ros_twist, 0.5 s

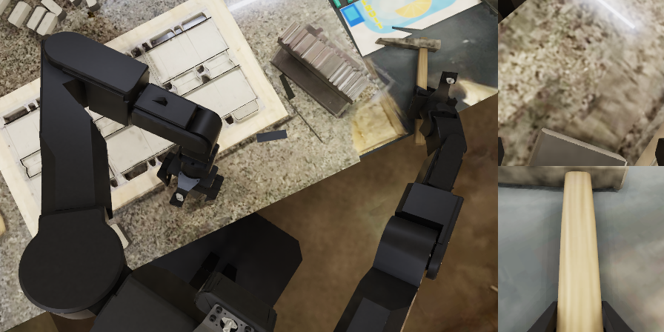R 720 -165 -8, 69 37 -62, 48 -88 1, 26. L 151 197 43, -57 -4 -82, -20 97 10, 97. Camera 207 55 864, 9 6 -99, 56 -83 0

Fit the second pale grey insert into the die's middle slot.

right_twist: {linear: {x: 0.000, y: 0.000, z: 0.000}, angular: {x: 0.00, y: 0.00, z: 0.00}}
right_gripper: {position: 0.000}
left_twist: {linear: {x: 0.020, y: -0.003, z: -0.013}, angular: {x: -0.17, y: 0.22, z: -0.50}}
left_gripper: {position: 0.097}
